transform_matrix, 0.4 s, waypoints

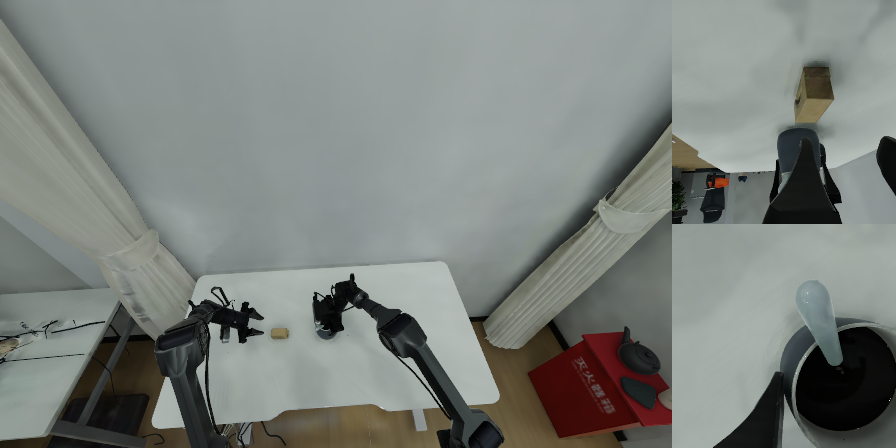R 418 29 69, -9 33 -94, 97 24 -1, 89. L 408 285 108, 7 -61 -79, 100 6 5, 51. Camera -43 17 1117, 68 -4 -73, -8 -100 -1
right matrix: -0.219 0.971 -0.092 0.418 0.915 0.237 0.325 0.029 0.338 -0.013 -0.941 0.069; gripper: 0.089
left matrix: -0.022 0.997 0.074 0.408 0.789 0.063 -0.612 0.285 -0.615 0.045 -0.788 0.108; gripper: 0.051

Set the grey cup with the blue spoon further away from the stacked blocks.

right matrix: -0.222 0.971 -0.093 0.418 0.914 0.241 0.326 0.029 0.339 -0.013 -0.941 0.099; gripper: 0.072
left matrix: -0.044 0.995 0.093 0.397 0.788 0.092 -0.609 0.300 -0.615 0.046 -0.788 0.130
